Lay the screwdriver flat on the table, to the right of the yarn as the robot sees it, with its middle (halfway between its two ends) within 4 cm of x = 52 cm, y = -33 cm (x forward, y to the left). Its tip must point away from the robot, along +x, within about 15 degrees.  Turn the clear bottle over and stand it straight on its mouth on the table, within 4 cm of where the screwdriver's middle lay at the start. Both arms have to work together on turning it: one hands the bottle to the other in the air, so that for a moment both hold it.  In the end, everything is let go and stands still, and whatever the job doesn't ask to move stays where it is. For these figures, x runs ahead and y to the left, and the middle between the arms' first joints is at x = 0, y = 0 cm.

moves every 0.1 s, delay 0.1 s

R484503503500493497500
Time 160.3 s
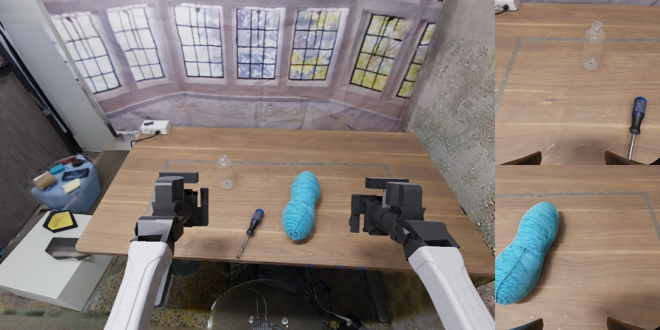C546 R578659344501570571600502496074 L453656351503565576600499496073

R467506505501485494500
R456508507502475490500
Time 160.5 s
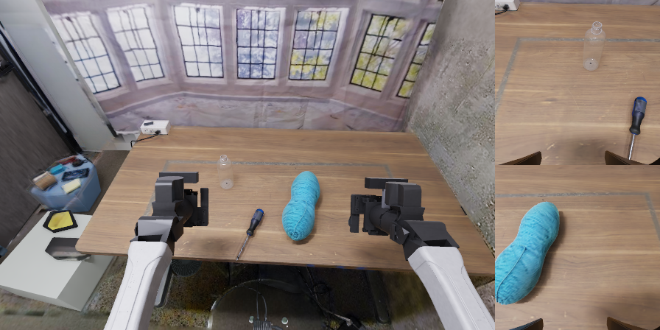C546 R576659344500570571600501499074 L453656351503565576600499496073

R455512509502469487500
R460516509501467485500
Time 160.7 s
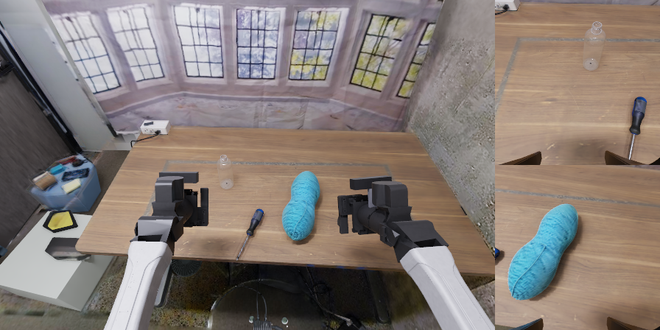C546 R568658345493568573599497512074 L453656351503565576600499496073

R460520509500465483500
R458521507499463483500
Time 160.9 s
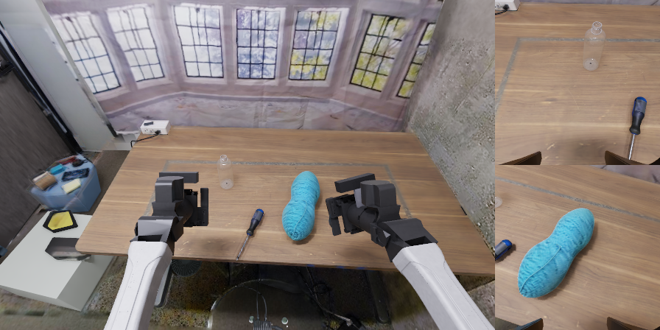C546 R562659347486568572596490528074 L453656351503565576600499496073

R456519507500461483500
R456515508502461483500
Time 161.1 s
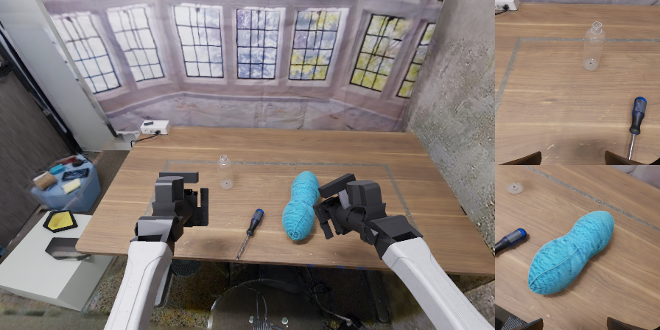C546 R555662348479570568588483544074 L453656351503565576600499496073

R456511509503460484500
R455509509504460484500
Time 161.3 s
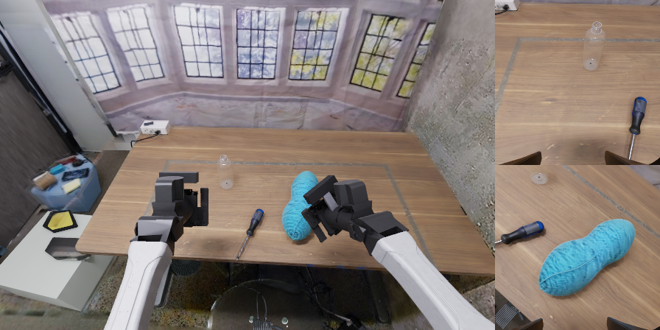C546 R548664349472572563576477560074 L453656351503565576600499496073

R455509509503460484500
R456512507502460483500
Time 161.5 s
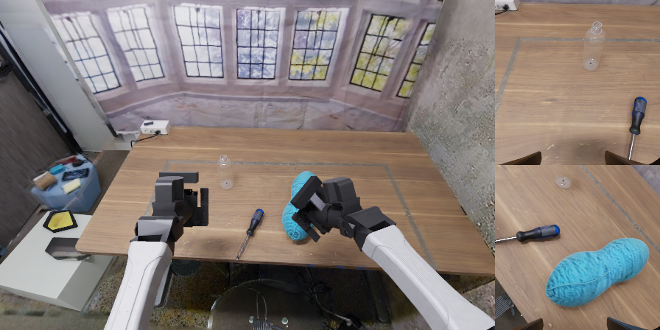C546 R541664351465573559562470573074 L453656351503565576600499496073

R457516504501459483500
R459519500500459482500
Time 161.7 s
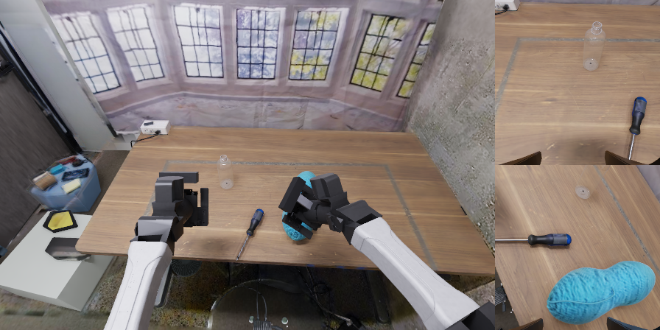C546 R534664354460574554545464582074 L453656351503565576600499496073

R459521498499459481500
R459521497499459481470
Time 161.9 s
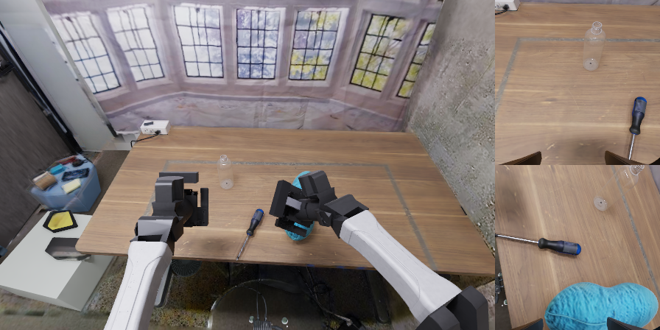C546 R527665356456576547525460588074 L453656351503565576600499496073

R460521497498459481470
R462525497498460481482
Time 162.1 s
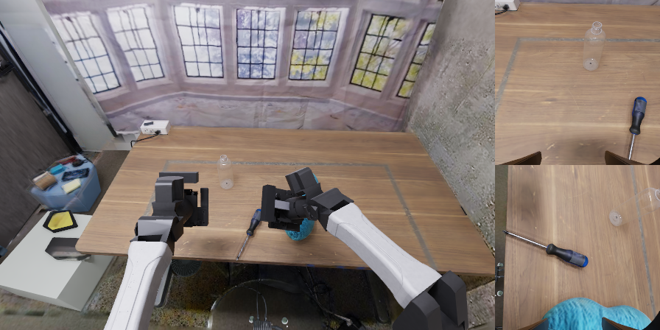C546 R520667357454579540505457590051 L453656351503565576600499496073

R464528497498460480500
R467533498498459480500
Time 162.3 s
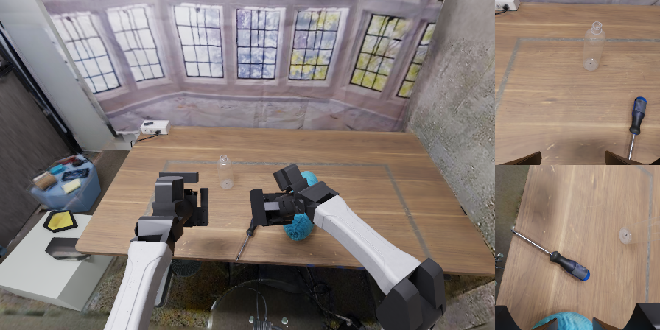C546 R513668359453582532485456589043 L453656351503565576600499496073

R470537498497459480500
R476542500497459480500
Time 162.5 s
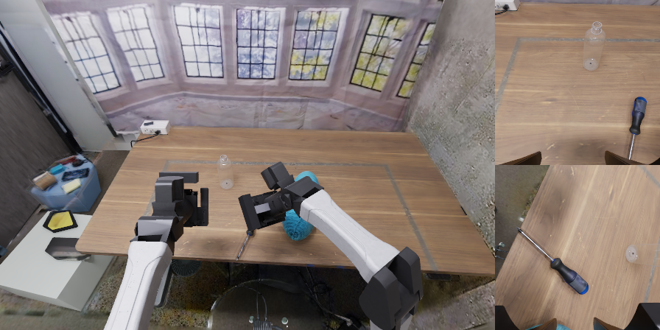C546 R506671361455586525465457583043 L453656351503565576600499496073

R481546501497459479500
R488551501497459479500
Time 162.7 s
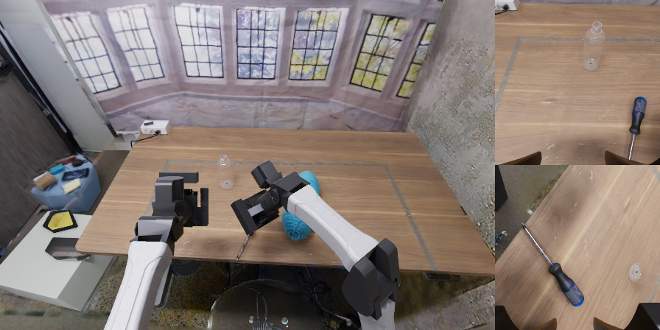C546 R502675364458589518447460575043 L453656351503565576600499496073

R494554502497460480500
R501551500496469483500
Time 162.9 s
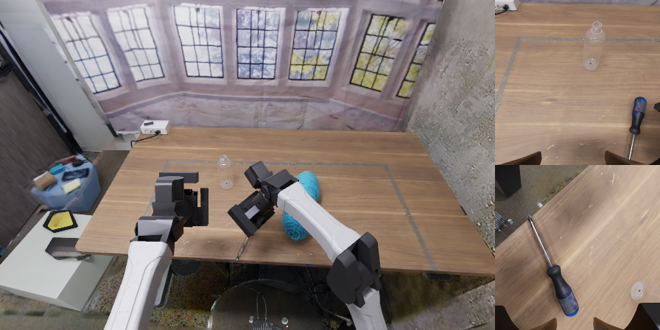C546 R498680366462592511431464563043 L453656351503565576600499496073

R505546500496477487500
R507532498497486491500
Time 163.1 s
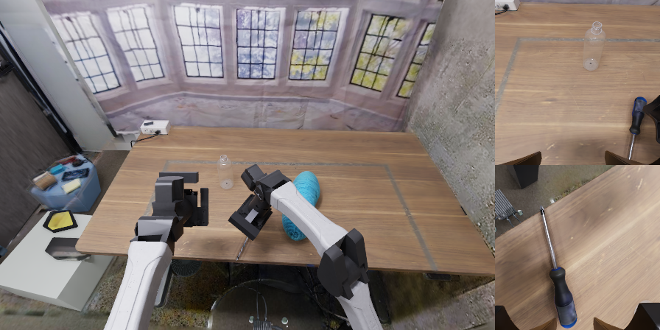C546 R497687367467594505420469552043 L453656351503565576600499496073

R506520497497491494500
R506513497498495496500
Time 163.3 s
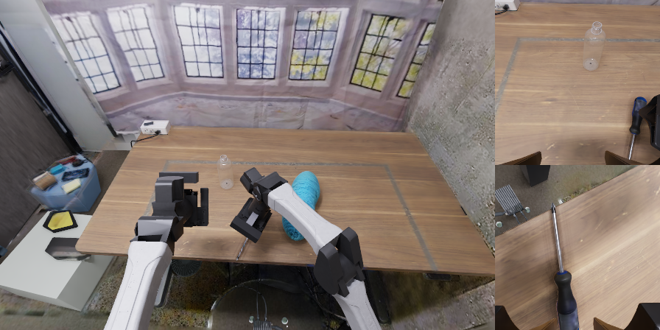C546 R497690367470595502416472547043 L453656351503565576600499496073

R506513496497497496500
R506514496497498496500
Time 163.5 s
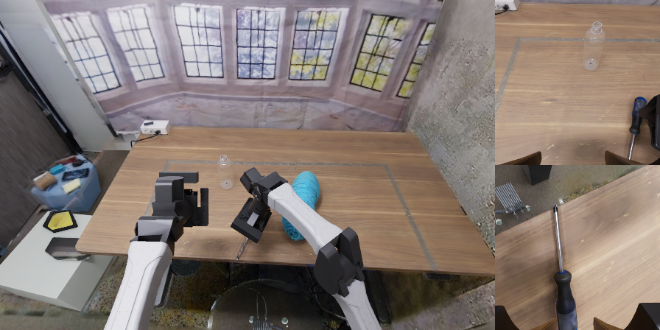C546 R497690367470595502415472545043 L453656351503565576600499496073

R506514496497499496500
R506514496496499496500
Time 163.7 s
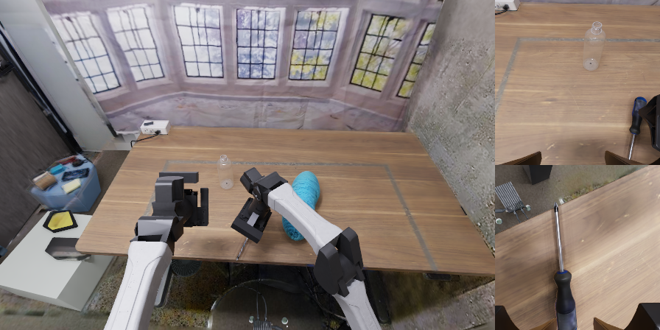C546 R497690367470595502415472544043 L453656351503565576600499496073

R506513496496500496500
R505512497497500497500
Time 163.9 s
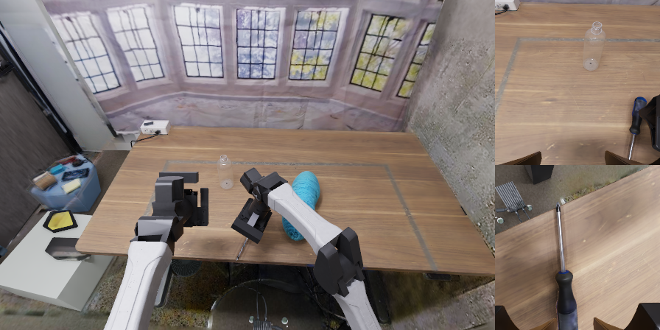C546 R498691367471596501414474544043 L453656351503565576600499496073

R503506499
hold
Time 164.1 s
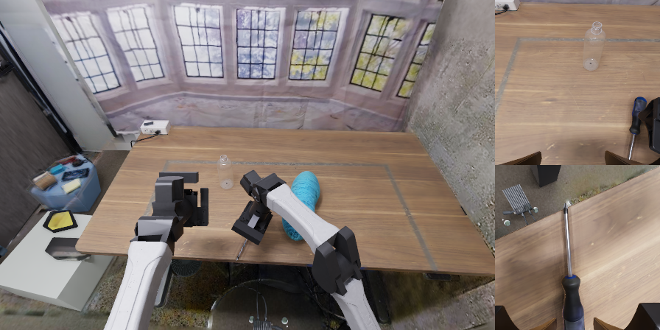C546 R499694366473596499413477544043 L453656351503565576600499496073

R500497501
R499497501
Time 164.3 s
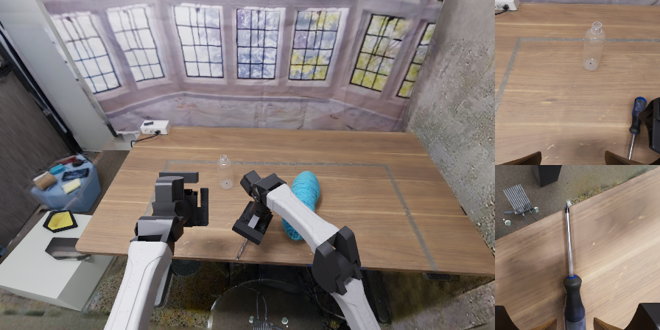C546 R499694366474596498413477544043 L453656351503565576600499496073

R499497501
R499497501
R499497501
R499497500
R499497500
R499497501
R498496501
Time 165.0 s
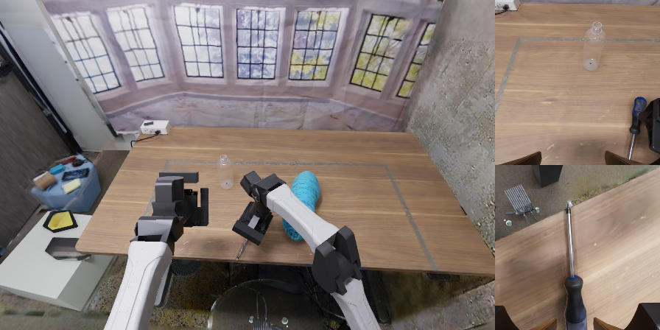C546 R499695366474597498413478545043 L453656351503565576600499496073

R498495502
R498496501
R499496501
R499496501
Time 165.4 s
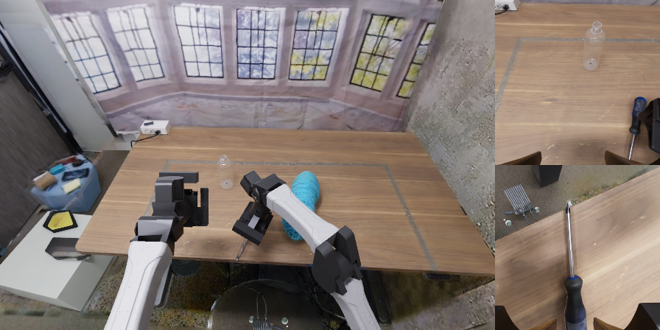C546 R499695366474596498413477545043 L453656351503565576600499496073

R500496501
R500496500
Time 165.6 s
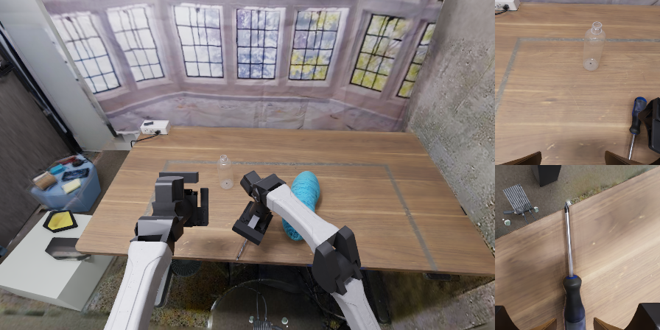C546 R499695366474596499413477544043 L453656351503565576600499496073

R500496500
R496515499496500498500
R492533498492500495500
R491540497493500495500
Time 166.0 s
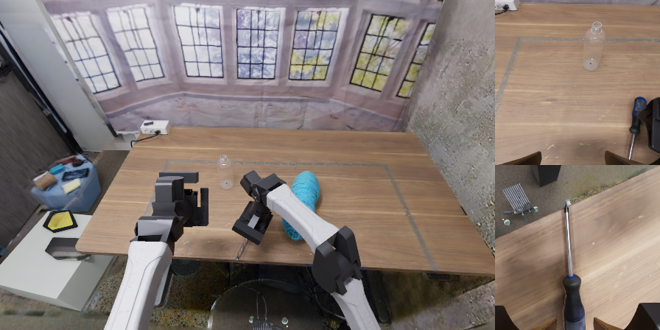C546 R498694367473596499414476544043 L453656351503565576600499496073

R494550493492500494500
R500549486491500494500
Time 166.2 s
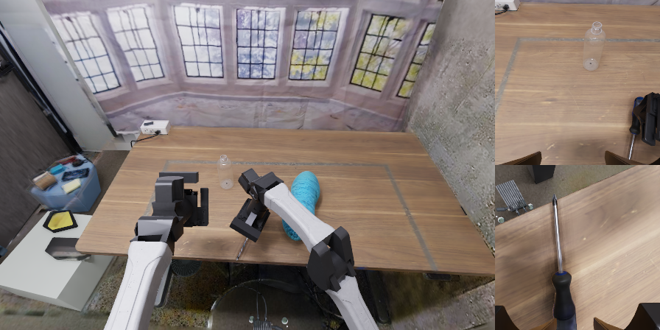C546 R497696369473596499414476544043 L453656351503565576600499496073

R496539489494500496500
R495530494496500497500
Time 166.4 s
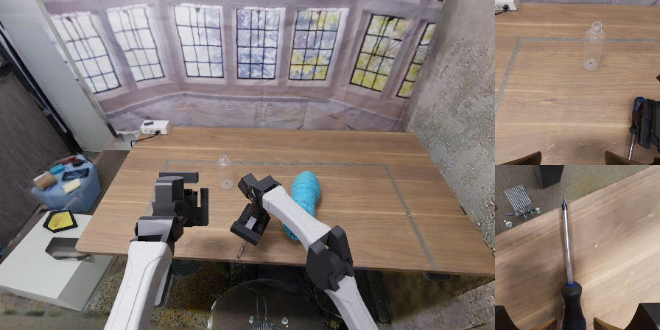C546 R498701367476597496413480545043 L453656351503565576600499496073

R495525495497500498500
R495523496497500498500
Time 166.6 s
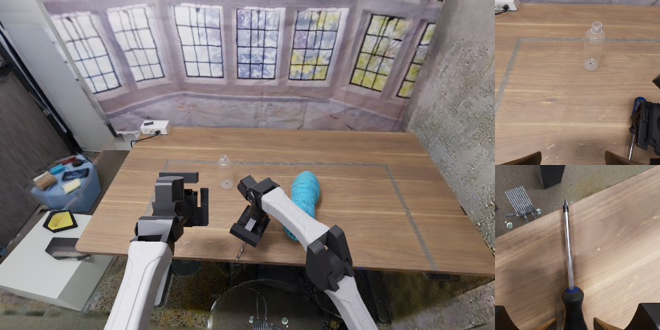C546 R497702367476597496413480545043 L453656351503565576600499496073

R497523495496500497500
R498522494496500497500
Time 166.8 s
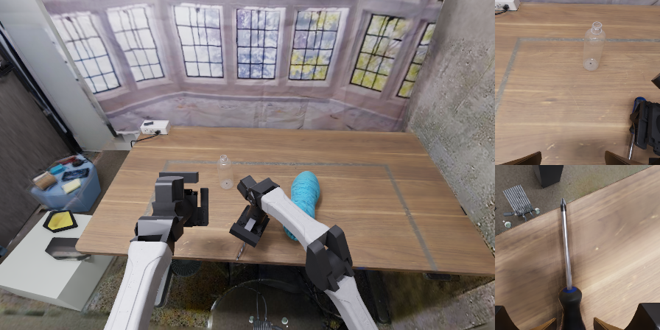C546 R497703367475597496413480545043 L453656351503565576600499496073

R498522494496500497500
R498522494496500497460
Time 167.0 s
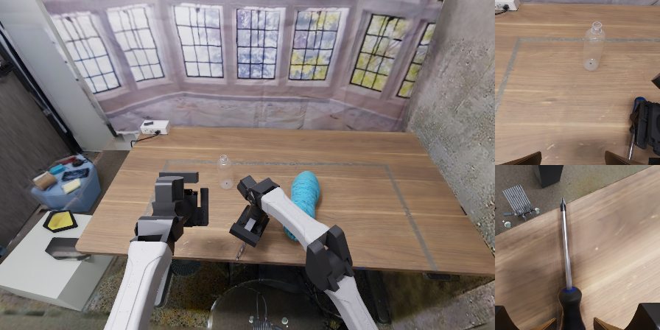C546 R497703367475597496413480545043 L453656351503565576600499496073

R498520494496500497460
R499514496497500498470
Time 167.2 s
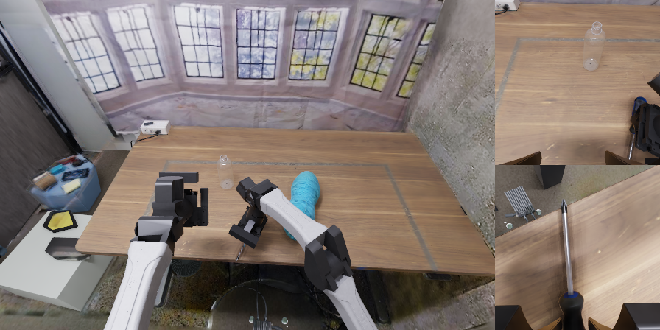C546 R497705367476597495413481546026 L453656351503565576600499496073

R499511497498500499480
R499511497498500499480
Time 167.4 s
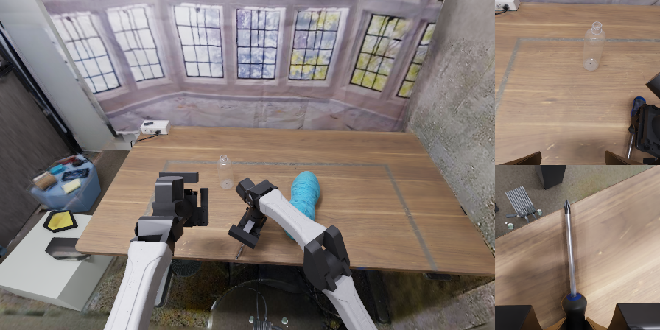C546 R496705367477597495413482546021 L453656351503565576600499496073

R499510497498500499480
R499510497
R499510497
R503498493
R506486488
R512465481498507500490
R518445474499514501490
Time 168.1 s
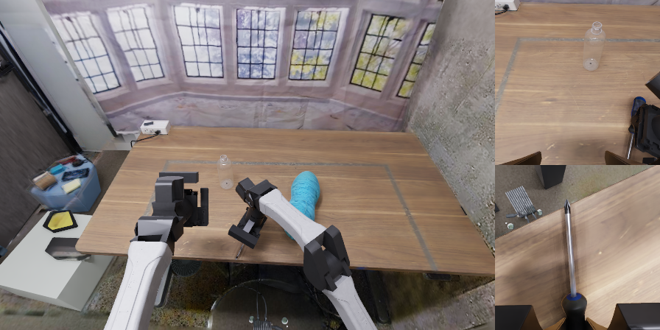C546 R497705366477597495413482547021 L453656351503565576600499496073

R525427470500526503490
R527411475505534506490
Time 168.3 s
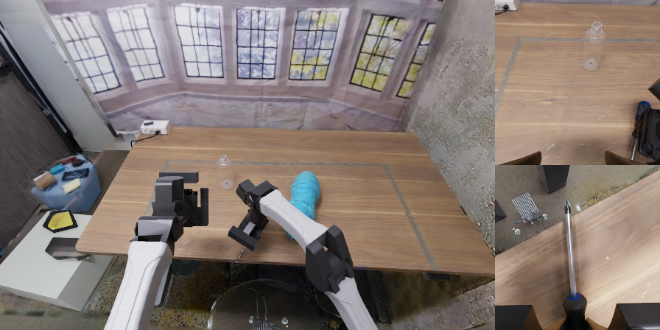C546 R499704361479597492416486553021 L453656351503565576600499496073

R534406485509540508490
R542412491510543508490
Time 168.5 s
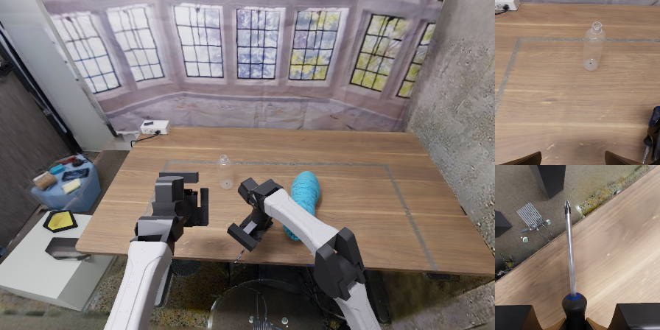C546 R503694357478597496425486565021 L453656351503565576600499496073

R553431499509544507490
R562448505508545507490
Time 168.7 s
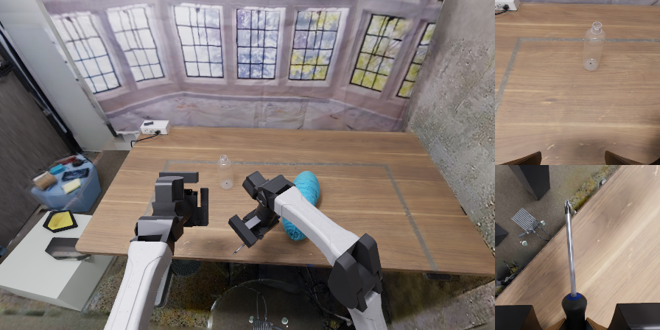C546 R507682354475597504439481577021 L453656351503565576600499496073

R571464512507546506490
R574471517508546506490
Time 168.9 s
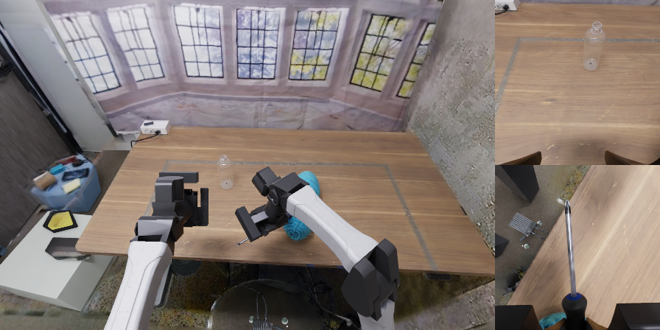C546 R516677354475596510457480588021 L453656351503565576600499496073

R571473519510545506490
R568473520512544507490
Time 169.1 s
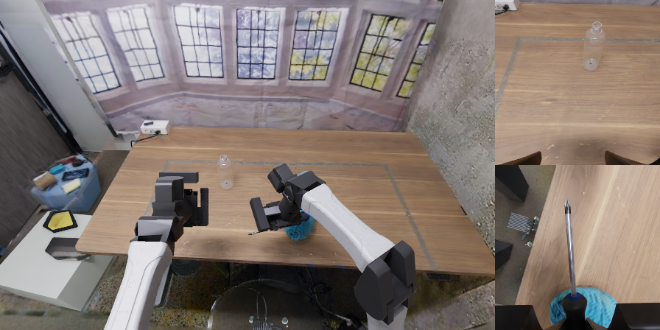C546 R528677356478596515479480596021 L453656351503565576600499496073

R567473520512543507490
R567472520512543507490
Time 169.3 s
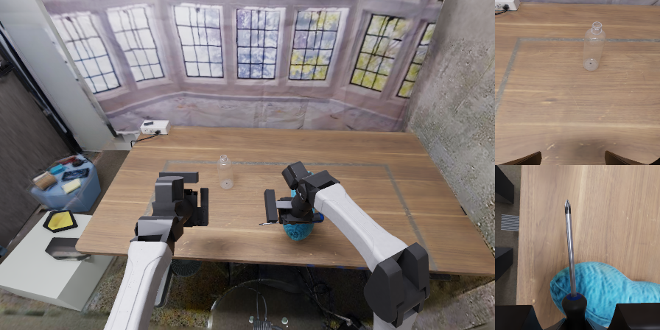C546 R538677358482596521500478598021 L453656351503565576600499496073

R568473519510543506490
R568474517508543505490
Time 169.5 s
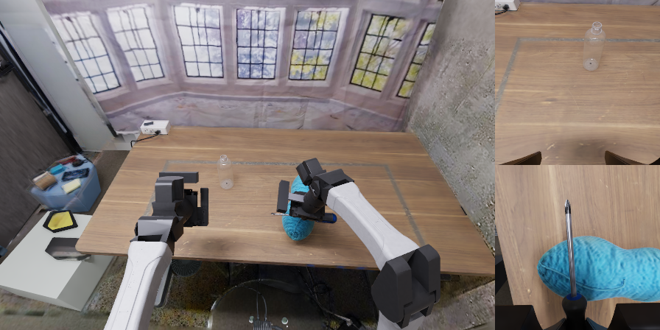C546 R548676361486595527521476595021 L453656351503565576600499496073

R569475515505542504490
R568475515504542503490
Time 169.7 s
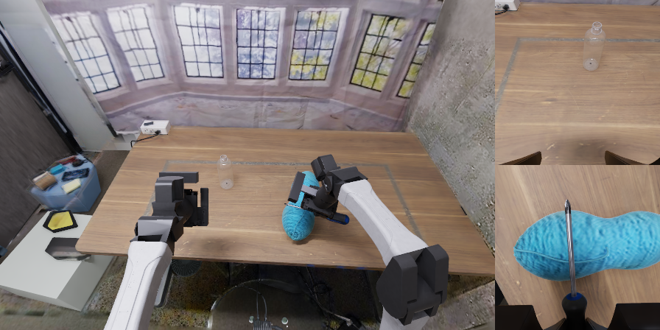C546 R559676363491595530542476588021 L453656351503565576600499496073

R568480516502542503490
R568488511499542503490
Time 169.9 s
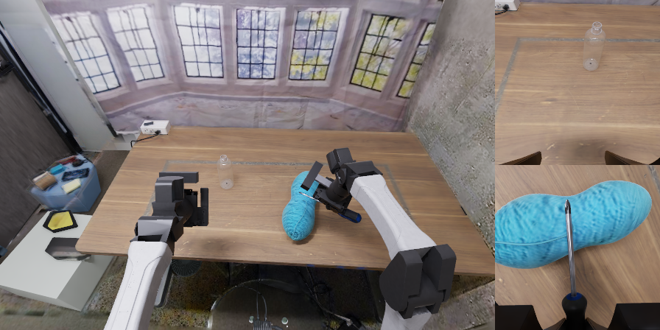C546 R570673367496594534560475576021 L453656351503565576600499496073

R566500508496542503490 L504503514501500500500
R564506508495542503490 L508506528502501500500
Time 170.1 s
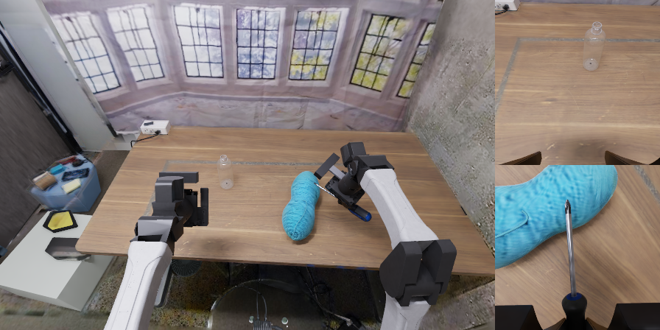C546 R580673370501594533575477562021 L453656351503565576600499496073

R554518510496542502490 L512511548504502500500
R545527511496542502490 L516515561506502500500
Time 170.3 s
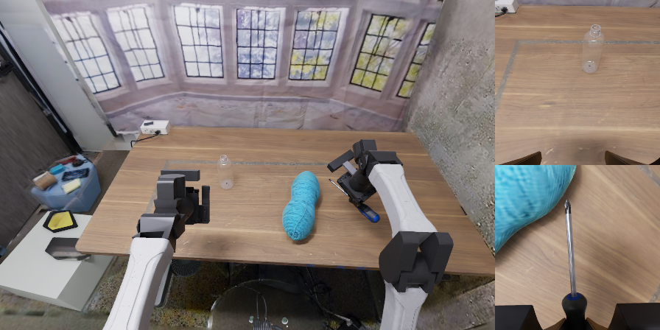C546 R590677373506595530587480546021 L455656355504565576600499495073

R530538512496541502490 L518516569508502499500
R520544514497542503490 L518513573510502499500
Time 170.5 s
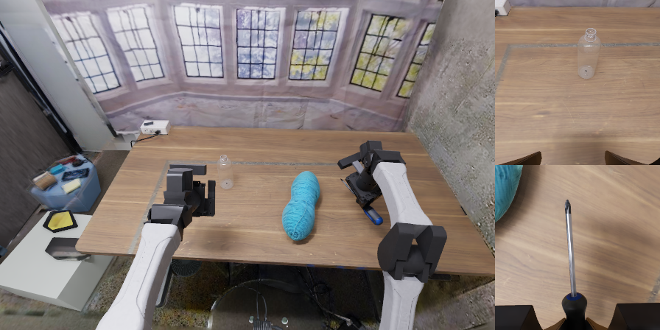C546 R598684375511596525595482527021 L458660364506564576600499492073

R511542514499533502490 L517509575512502499500
R506537513500524501490 L517509576513502499500
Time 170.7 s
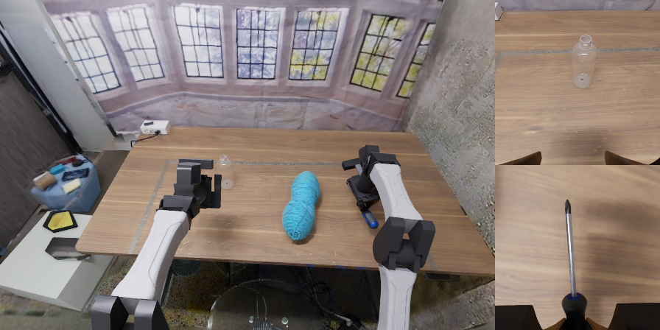C546 R600695378514597518598484510021 L461664374508562578600499491073

R505522512502514499490 L516511573512502499500
R506510515506508498490 L515514569511502499500
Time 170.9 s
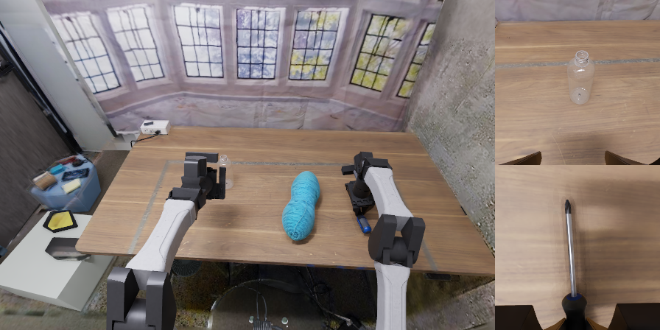C546 R600704378514598512599486500021 L464666385509558581599499489073

R507502516507505498490 L512515558509502500500
R507506514506503499490 L509515548507502500500
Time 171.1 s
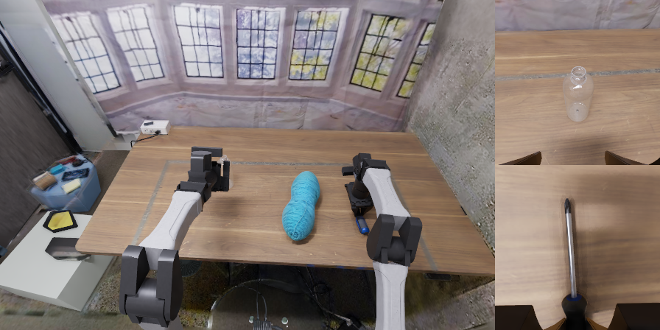C546 R600705379515598512599485497021 L466669395510555583599499488073

R507505514506503499490 L506509530505501500500
R507505513506502499490 L505504517503501500500
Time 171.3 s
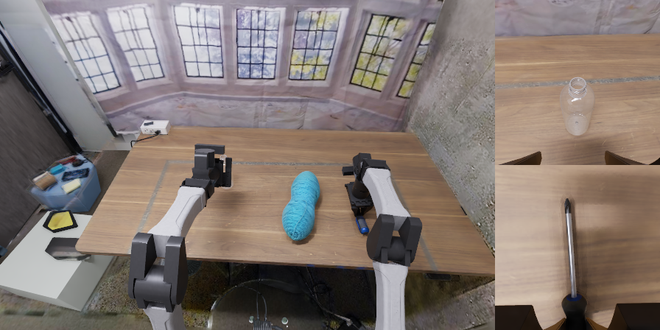C546 R600705379516598512599485496021 L467672402511552585599499488073

R506505513506502499490 L504502507
R506505513505501499490 L504502505
